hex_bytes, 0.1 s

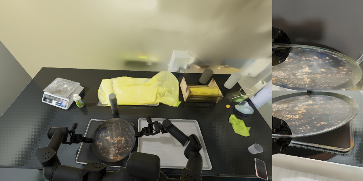R 22 1173 440, -74 67 -7, 67 74 7, 5. L -381 1173 391, 74 67 8, 67 -74 8, 4. Camera 1235, 2 76 65, 100 -2 0

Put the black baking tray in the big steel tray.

8107D383A8077FB7F6FFF7F87CA7C6800800800FFF
